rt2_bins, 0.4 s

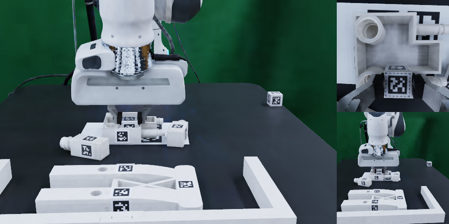R 344 -29 46, -24 0 -97, 4 100 -1, 28. Camera 1068 -26 277, -95 9 -29, 9 100 0

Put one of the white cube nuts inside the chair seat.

0 128 128 128 127 128 128 255
